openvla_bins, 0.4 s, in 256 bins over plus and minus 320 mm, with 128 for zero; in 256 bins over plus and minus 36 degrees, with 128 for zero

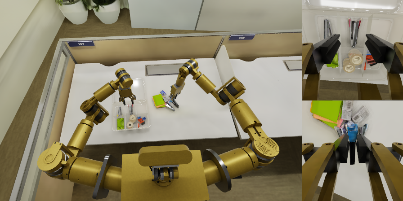R 177 -17 1302, -4 41 91, 80 -54 27, 14. L -174 20 1276, 0 48 88, 99 -14 7, 50. Camera 1266, -1 -47 -89

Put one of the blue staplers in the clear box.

128 127 127 129 128 127 0 128 127 127 129 130 128 144
